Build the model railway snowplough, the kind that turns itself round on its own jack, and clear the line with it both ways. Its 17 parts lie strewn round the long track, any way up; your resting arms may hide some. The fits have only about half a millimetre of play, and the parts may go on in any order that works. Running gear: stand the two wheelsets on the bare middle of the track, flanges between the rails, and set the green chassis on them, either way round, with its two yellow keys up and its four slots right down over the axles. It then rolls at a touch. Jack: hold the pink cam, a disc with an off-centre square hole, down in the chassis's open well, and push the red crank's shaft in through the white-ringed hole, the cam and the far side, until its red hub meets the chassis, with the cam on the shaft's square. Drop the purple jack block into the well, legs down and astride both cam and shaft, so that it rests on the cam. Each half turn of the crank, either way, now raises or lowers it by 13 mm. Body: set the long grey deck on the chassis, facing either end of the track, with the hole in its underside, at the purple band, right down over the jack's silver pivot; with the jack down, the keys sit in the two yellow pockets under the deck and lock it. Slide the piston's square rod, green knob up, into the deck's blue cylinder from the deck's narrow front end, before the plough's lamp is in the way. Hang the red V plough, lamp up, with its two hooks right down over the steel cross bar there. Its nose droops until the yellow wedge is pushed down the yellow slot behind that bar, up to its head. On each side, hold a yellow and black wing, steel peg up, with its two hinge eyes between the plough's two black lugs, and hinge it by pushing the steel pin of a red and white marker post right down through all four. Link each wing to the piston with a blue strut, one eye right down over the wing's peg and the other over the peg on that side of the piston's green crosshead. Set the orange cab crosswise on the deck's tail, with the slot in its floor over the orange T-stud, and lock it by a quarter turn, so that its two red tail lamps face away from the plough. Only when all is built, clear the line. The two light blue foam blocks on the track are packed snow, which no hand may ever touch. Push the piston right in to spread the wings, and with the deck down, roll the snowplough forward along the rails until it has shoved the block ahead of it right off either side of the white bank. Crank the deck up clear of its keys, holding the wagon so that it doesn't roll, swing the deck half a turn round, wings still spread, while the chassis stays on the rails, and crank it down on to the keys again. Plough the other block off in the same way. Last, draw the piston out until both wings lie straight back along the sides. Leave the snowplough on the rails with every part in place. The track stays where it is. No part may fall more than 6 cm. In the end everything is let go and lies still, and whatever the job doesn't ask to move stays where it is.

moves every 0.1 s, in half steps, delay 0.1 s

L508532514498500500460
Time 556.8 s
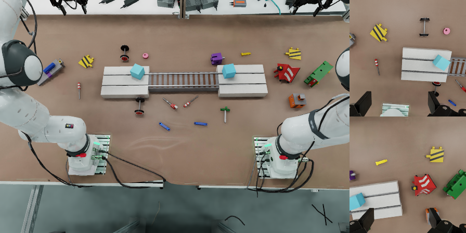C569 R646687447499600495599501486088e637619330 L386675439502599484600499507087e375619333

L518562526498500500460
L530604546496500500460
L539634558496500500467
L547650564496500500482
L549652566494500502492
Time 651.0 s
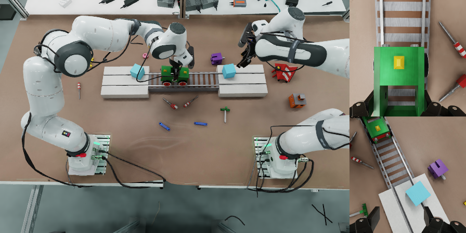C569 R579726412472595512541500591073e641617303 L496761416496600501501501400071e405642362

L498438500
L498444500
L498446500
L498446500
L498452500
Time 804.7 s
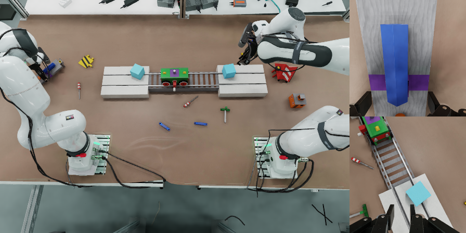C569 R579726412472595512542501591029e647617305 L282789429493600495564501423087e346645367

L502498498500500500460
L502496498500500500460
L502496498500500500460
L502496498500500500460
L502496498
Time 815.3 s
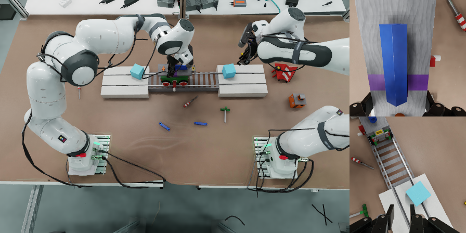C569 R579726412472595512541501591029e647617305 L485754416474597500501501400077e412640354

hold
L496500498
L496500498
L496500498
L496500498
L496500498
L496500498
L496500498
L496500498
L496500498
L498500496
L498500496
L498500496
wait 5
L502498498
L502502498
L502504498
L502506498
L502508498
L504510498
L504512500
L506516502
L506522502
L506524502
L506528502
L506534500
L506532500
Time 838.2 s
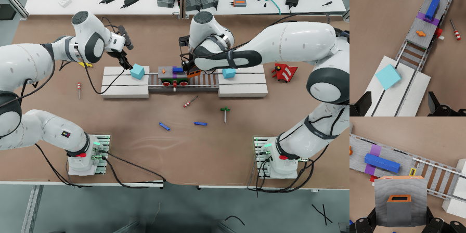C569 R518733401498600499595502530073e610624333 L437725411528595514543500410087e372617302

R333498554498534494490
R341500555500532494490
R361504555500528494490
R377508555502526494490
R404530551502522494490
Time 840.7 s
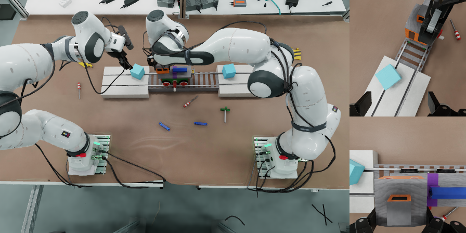C569 R478741411500600498600500502073e580654351 L437725411528595514543500410087e372617302

R504500498
R504500498
R504500498
R504500498
R504500498
R504500498
R504498498
R504498498
R502496500
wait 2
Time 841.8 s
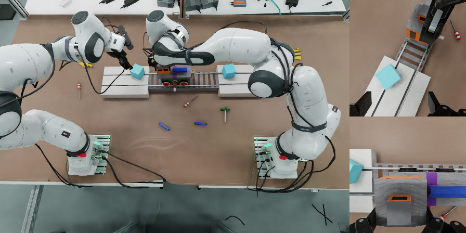C569 R479741410500600498600500502073e581653350 L437725411528595514543500410087e372617302

hold
hold
R498502502
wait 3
R498510500
R498520498502500504490
R500524498
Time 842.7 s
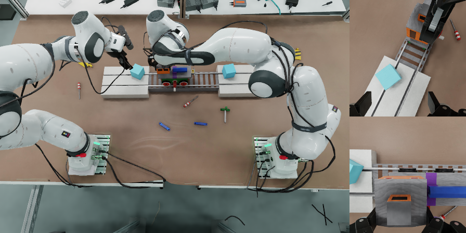C569 R479741411500600499600500502073e581653350 L437725411528595514543500410087e372617302

R502524496
R504514496
R504504498
R502496498
R502494500
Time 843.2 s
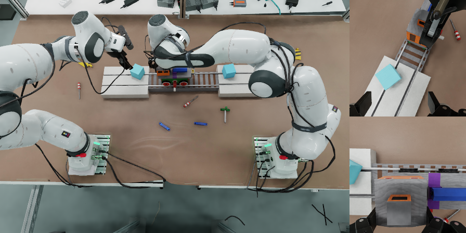C569 R479745410499600499600501502073e581653350 L437725411528595514543500410087e372617302

R502494500
R502496498
hold
hold
hold
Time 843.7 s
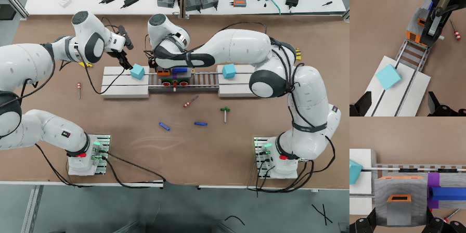C569 R479744410499600500600501502073e581652350 L437725411528595514543500410087e372617302

hold
hold
hold
R498502502
R498502502502500502490
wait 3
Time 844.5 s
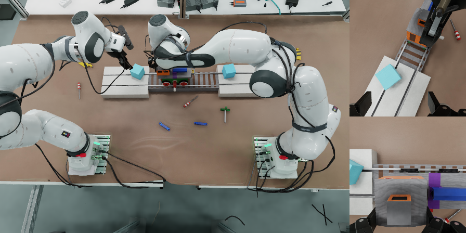C569 R479744410498600500600502502073e581652350 L437725411528595514543500410087e372617302

hold
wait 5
R500502500
R500504500
R500506500
R500506500
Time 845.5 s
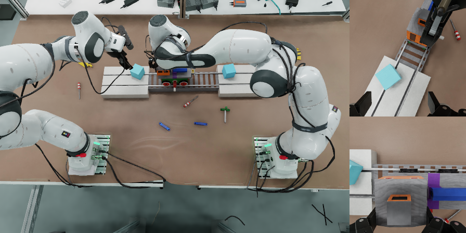C569 R479745410498600500600502502073e582651350 L437725411528595514543500410087e372617302

R500508500
R500508500
R498508500
R498508500
R498506502
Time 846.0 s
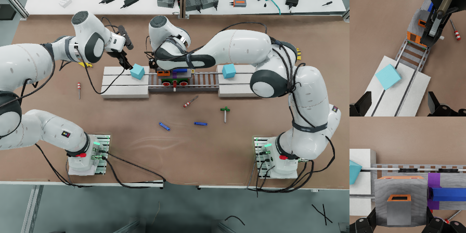C569 R479746410498600500600502502073e582651350 L437725411528595514543500410087e372617302

R498506502
R498506502
R498508502
R496508502
R496508502
R496508502
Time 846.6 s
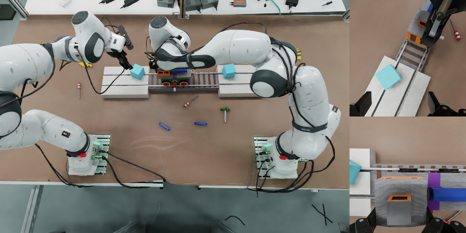C569 R479746410498600501600502502073e582651350 L437725411528595514543500410087e372617302

R496508502
R496508502
R496508502
R496508502
R496508502
R496508502
R496506502
R496504502
R496502502
R496502502
R496502502
R496502502
R496502502
R496502502
hold
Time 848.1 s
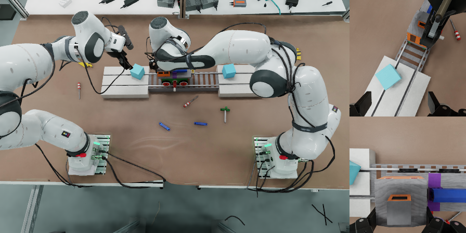C569 R479747410498600501600502502073e582652350 L437725411528595514543500410087e372617302

R500500500
R500500500
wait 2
R502500500500498500490
R502500500500494500490
R504500500500488500490
R506500500500480500490
R508500500500468500490
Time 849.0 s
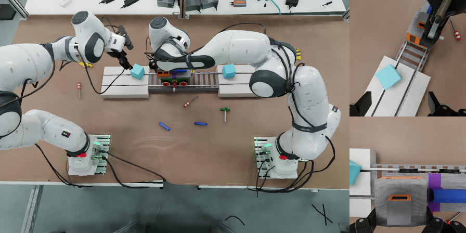C569 R479747410498600501600502503073e581652350 L437725411528595514543500410087e372617302

R510500500500460500490
R514500502500452500490
R516500502500446500490
R518500502500438500490
R520500502498434500490
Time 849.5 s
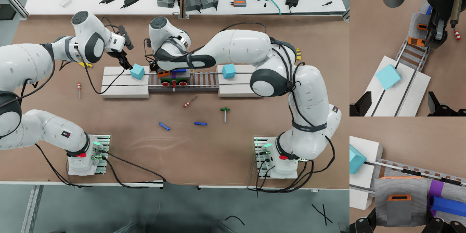C569 R479747411498600501596501527073e582652351 L437725411528595514543500410087e372617302

R522500504498430500490
R524500504498426500490
R522500506500424502490
R522500506500422502490
R522500508500424500490
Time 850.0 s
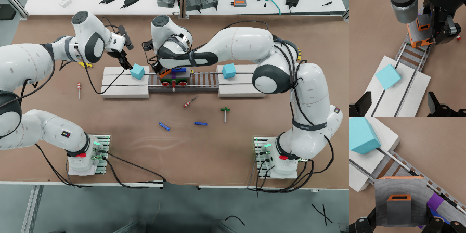C569 R481747412498600499576502564073e584652353 L437725411528595514543500410087e372617302

R520500508500424500490
R518500508500426500490
R518500508500426500490
R516500508500432500490
R514500508500436500490
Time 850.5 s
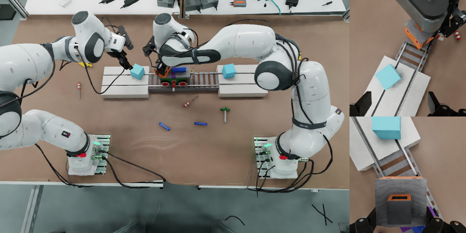C569 R483747414498600499541502591073e586652356 L437725411528595514543500410087e372617302

R514500506500442500490
R512500506498446498490
R510500504498454498490
R508500504498460498490
R508500502498470498490
